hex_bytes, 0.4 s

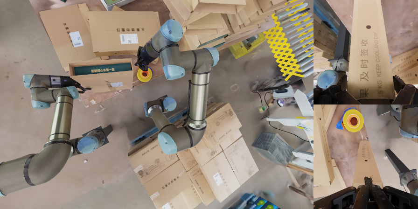R 43 695 269, -34 94 -6, 17 0 -99, 0. L -269 970 217, 85 50 15, -17 0 99, 86. Camera 1197, 21 97 7, 98 -21 0

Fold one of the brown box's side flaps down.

7FC7FE8187F8803804FFF8027FD8098008008009D7
